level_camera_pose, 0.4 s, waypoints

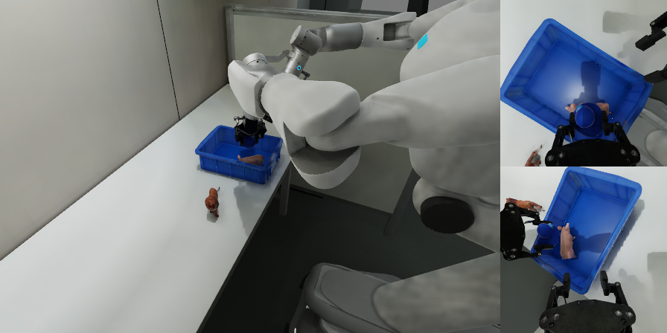R 61 446 826, -45 79 -42, -18 38 91, 47. L -6 467 721, -9 91 41, 97 -1 24, 39. Camera 586, 0 62 78, 100 0 0
R515612457455579458482538591047 L499617430491591541597499524039

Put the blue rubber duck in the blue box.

R527609471456579459482537591047 L499632445498591541600500504000
